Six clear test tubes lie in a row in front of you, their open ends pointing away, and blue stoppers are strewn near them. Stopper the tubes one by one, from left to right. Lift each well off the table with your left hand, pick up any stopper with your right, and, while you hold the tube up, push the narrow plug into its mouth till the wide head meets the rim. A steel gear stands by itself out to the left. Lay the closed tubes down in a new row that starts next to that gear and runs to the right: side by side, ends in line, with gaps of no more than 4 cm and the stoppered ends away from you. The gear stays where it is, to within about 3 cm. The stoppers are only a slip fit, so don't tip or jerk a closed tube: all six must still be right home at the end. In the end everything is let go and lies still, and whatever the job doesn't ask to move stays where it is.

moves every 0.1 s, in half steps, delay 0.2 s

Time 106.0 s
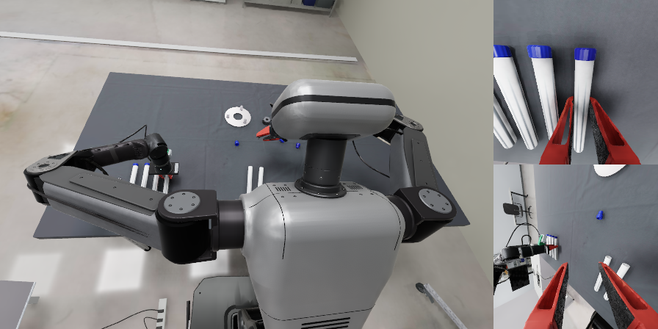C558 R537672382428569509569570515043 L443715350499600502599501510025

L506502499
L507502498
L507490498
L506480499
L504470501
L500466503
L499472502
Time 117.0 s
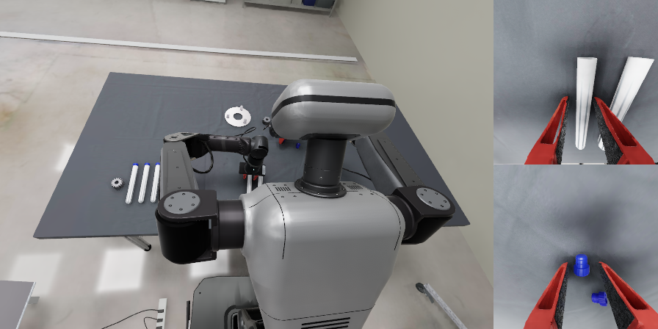C558 R575714415500600500567500574036 L530715357501600499600499496027

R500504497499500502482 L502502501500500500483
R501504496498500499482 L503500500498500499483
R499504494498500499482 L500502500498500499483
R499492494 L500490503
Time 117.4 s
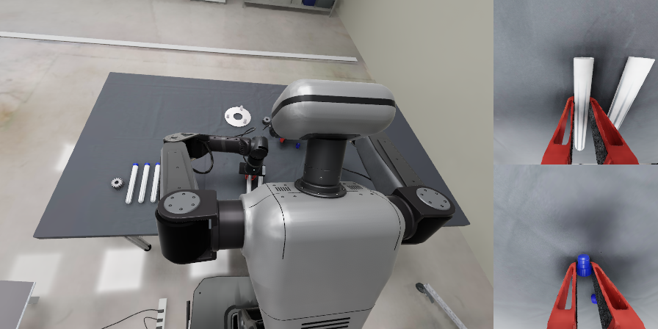C558 R575714415500600501567500574020 L531715357501600500600499496018

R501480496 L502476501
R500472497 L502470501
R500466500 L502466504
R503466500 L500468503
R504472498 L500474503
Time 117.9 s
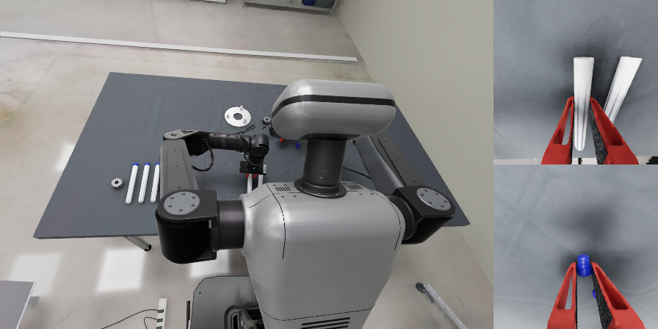C558 R573711414500600500566500575020 L531712357501600499600499496018

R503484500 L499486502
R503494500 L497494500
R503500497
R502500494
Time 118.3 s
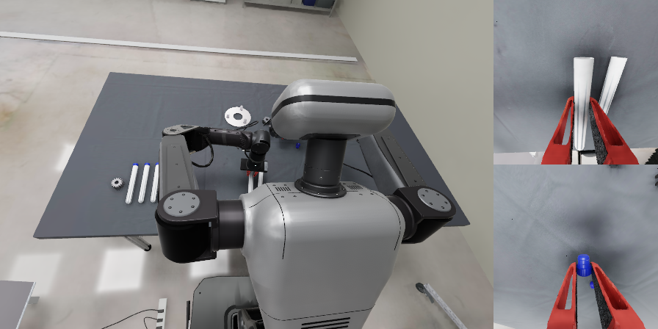C558 R574707415500600501567499575020 L531708357502600499600498496018

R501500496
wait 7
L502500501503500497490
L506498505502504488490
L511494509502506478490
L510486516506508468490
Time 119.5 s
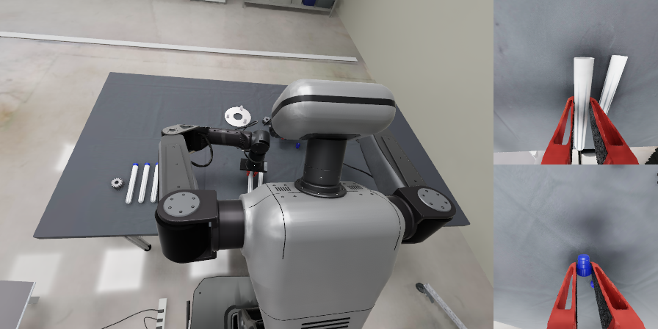C558 R574707414500600500567500575020 L531707357503600499600497496018

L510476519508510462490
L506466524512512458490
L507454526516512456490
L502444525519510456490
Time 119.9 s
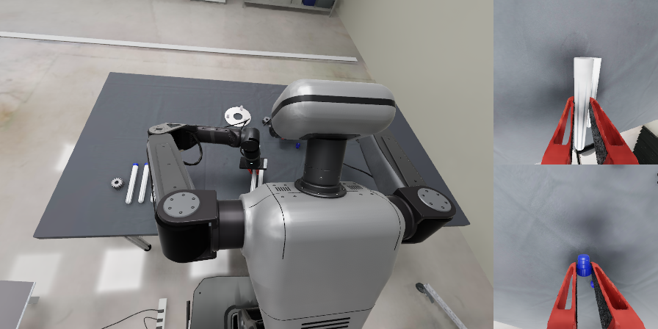C558 R574707414500600500567500575020 L536704358528596501595473488018

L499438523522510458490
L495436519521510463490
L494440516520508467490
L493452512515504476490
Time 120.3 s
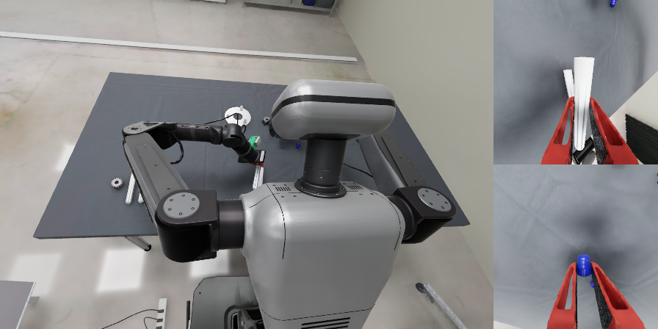C558 R574707414500600500567500575020 L539692362557582509580446474018

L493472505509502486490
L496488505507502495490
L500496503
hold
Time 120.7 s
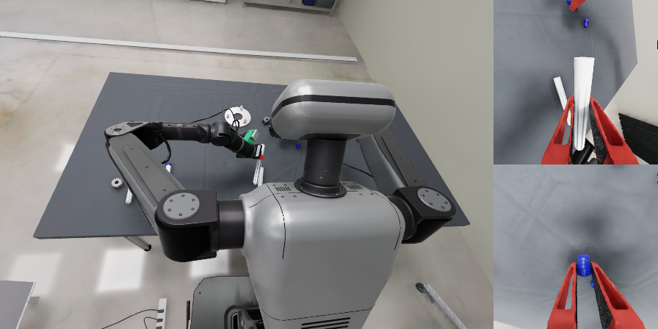C558 R574707414500600500567500575020 L538684364569571513571438467018

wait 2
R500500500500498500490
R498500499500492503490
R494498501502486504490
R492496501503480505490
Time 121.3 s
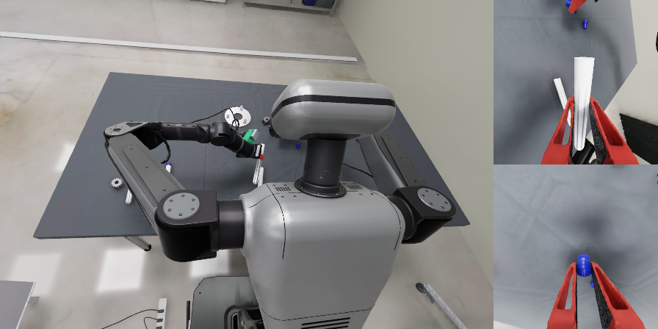C558 R574707414500600500566500575020 L538683364569571514571438466018

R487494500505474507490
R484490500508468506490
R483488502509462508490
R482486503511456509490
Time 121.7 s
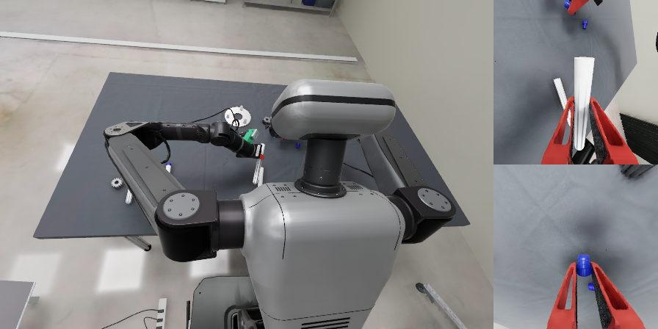C558 R572706414496600501553501585020 L538683364569571514571438466018

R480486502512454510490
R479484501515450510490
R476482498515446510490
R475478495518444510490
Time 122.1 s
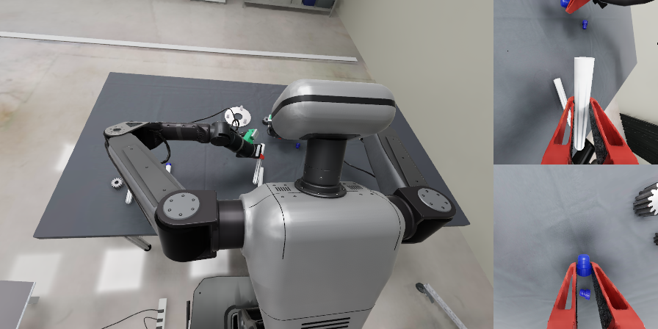C558 R567704413488599505522497598020 L538683364569571514571438466018

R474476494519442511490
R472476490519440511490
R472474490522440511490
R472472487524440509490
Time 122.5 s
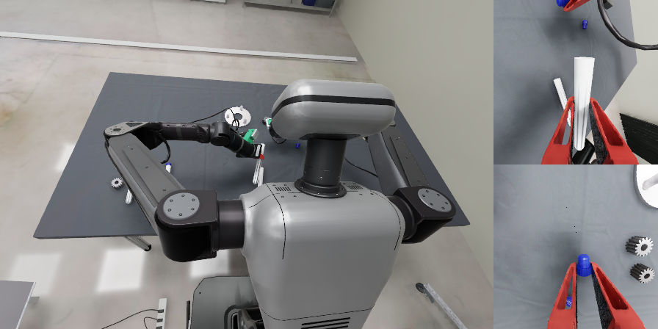C558 R561700411477597510480486597020 L538683364569571514571438466018

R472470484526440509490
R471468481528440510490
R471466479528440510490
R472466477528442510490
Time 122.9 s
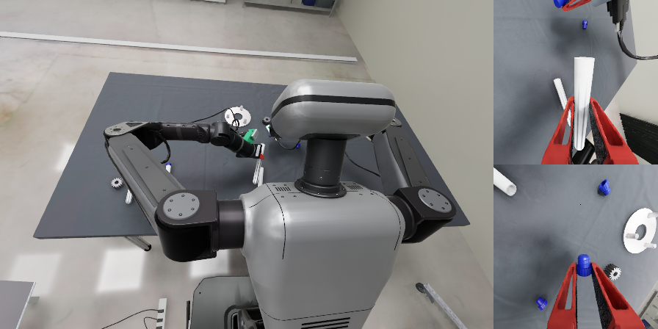C558 R555695407465593513441468574020 L538683364569571514571438466018

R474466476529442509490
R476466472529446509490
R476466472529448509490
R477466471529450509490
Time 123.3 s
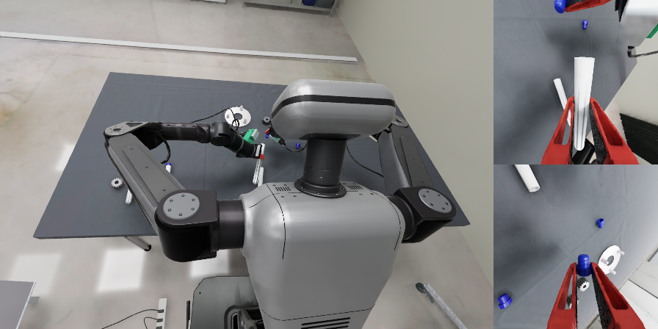C558 R548688401453588513420452535020 L538683364569571514571438466018

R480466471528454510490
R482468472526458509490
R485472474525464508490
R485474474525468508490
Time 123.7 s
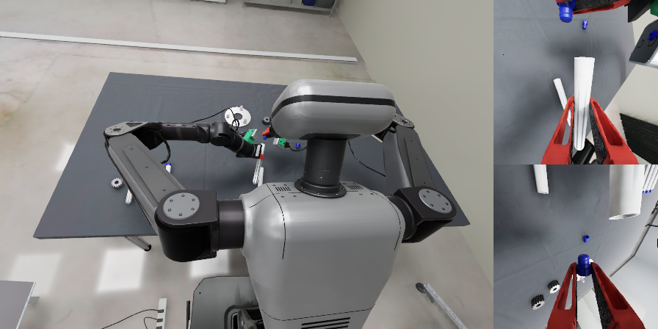C558 R544682395444582511418444494020 L538683364569571514571438466018

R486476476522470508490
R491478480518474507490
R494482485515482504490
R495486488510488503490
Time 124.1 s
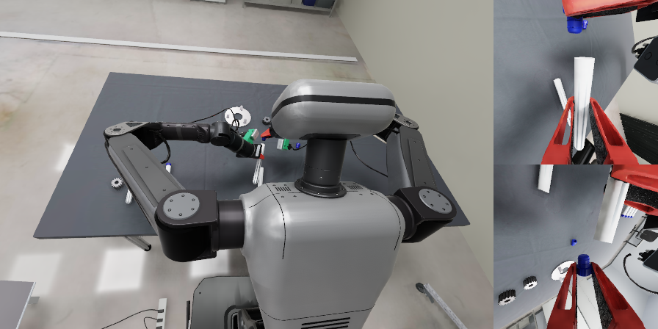C558 R541678389437577510425443466020 L538683364569571514571438466018

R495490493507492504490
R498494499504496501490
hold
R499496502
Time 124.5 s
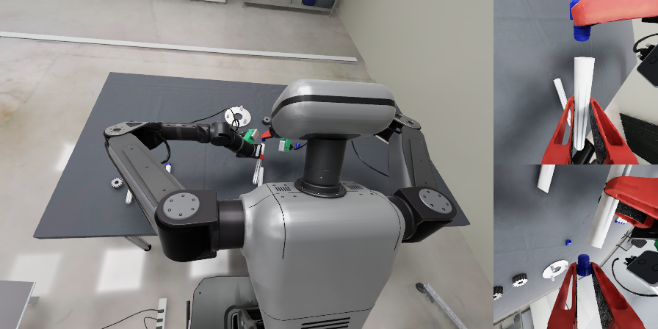C558 R540676387435575509429444458020 L538683364569571514571438466018

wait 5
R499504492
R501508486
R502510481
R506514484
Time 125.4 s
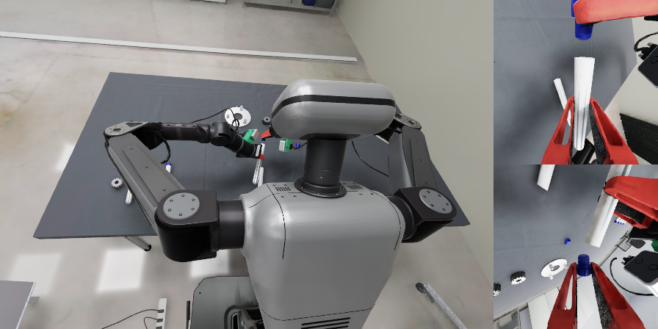C558 R540675386435575510430444456020 L538683364569571514571438466018

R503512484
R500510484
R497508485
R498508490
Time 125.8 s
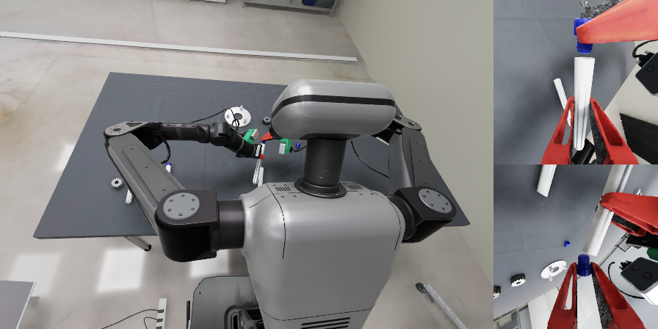C558 R540676384435575510430444456020 L538683364569571514571438466018

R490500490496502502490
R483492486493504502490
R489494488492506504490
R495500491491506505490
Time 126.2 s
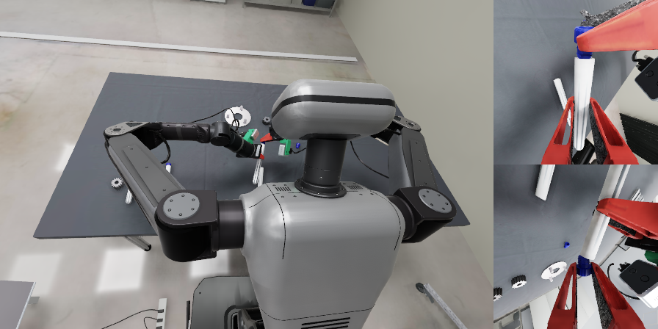C558 R540676383435575510429444458020 L538683364569571514571438466018

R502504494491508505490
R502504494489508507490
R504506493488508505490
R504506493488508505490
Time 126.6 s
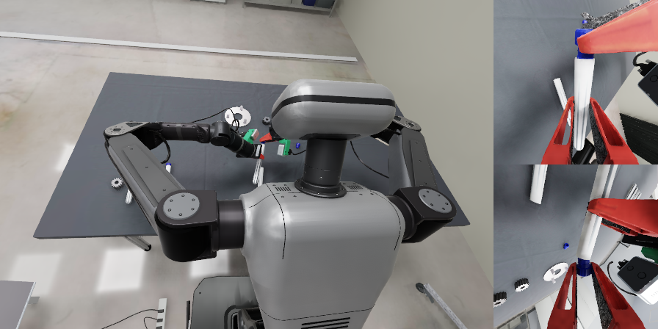C558 R539675382433574510428440464020 L538683364569571514570438466018

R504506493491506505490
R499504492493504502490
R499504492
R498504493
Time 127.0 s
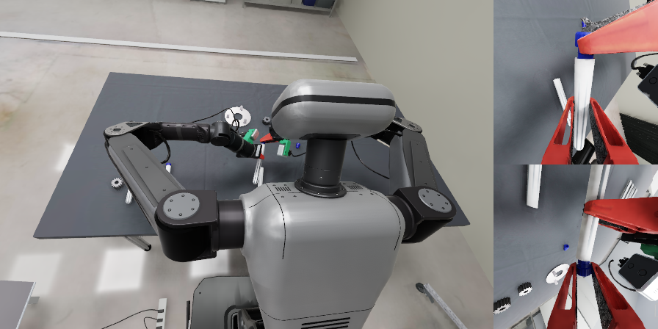C558 R540676382431572509429436470020 L538683364569571514570438466018

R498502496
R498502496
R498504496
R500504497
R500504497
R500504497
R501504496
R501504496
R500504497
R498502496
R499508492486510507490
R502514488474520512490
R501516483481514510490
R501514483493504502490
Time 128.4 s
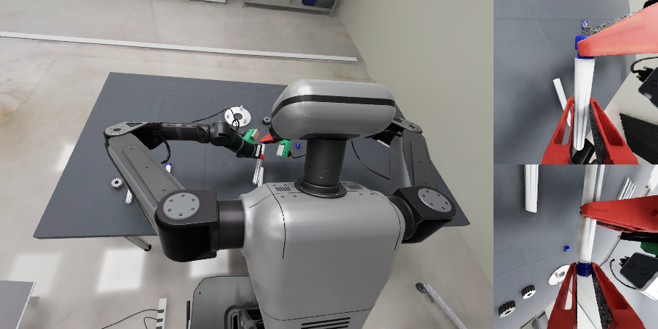C558 R540676381430571509429433478020 L538683364569571514570438466018

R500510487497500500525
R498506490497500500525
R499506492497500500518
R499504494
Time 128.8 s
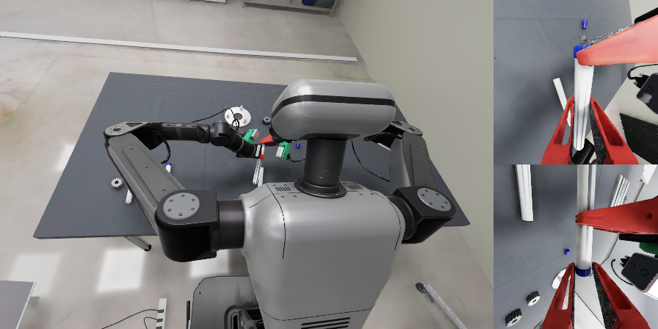C558 R540677379428569508431430483032 L538683364569571514570438466018

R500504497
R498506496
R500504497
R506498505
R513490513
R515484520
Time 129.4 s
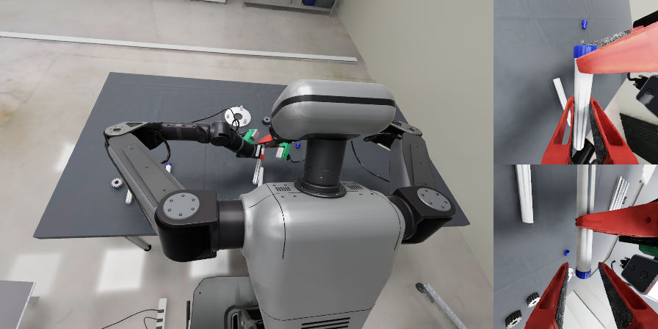C558 R539677379428569507431430483042 L538683364569571514570438466018

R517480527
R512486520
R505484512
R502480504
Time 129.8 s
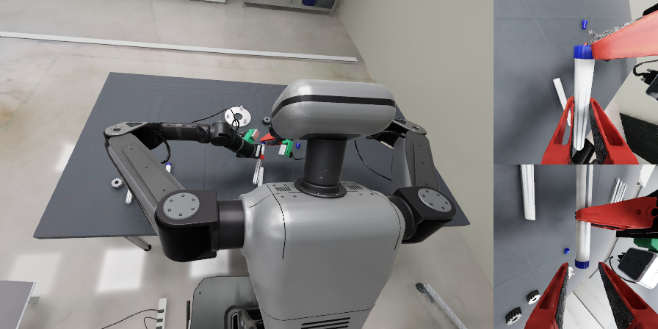C558 R541675381428569506431430483042 L538683364569571514570438466018

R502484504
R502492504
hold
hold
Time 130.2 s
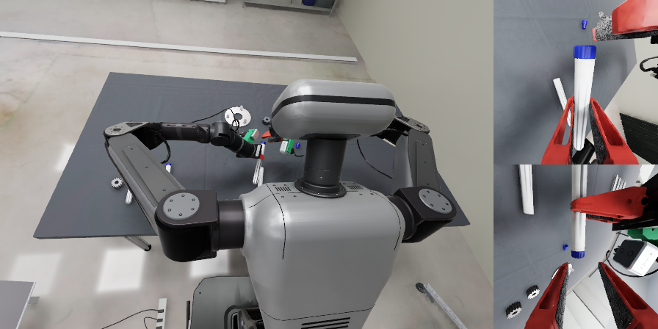C558 R542672382428569507431430483042 L538683364569571514570438466018

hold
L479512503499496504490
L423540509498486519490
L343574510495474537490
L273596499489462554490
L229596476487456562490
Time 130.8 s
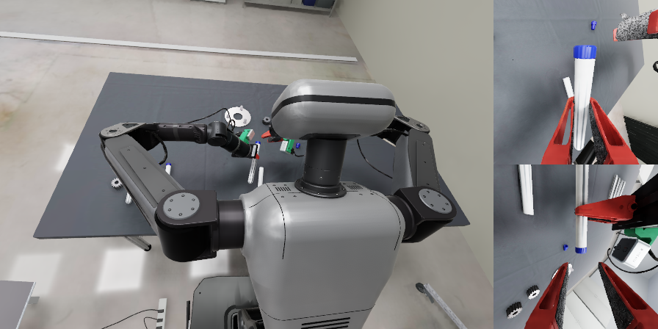C558 R542672382428569507431430483042 L529687366562576517577444469018

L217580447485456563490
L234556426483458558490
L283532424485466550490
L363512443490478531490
